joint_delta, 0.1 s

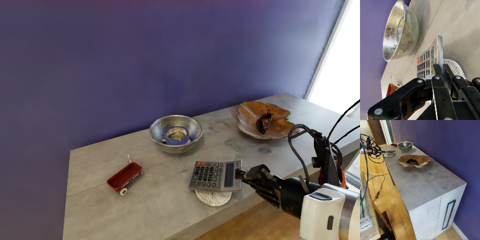R joints 77 38 -4 -125 -102 120 53, 335 477 73, 91 7 -40, -34 -39 -86, 9. Camera 153 773 446, 73 -43 -54, -51 -86 -1

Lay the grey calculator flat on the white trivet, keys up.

R499533504512476514536491
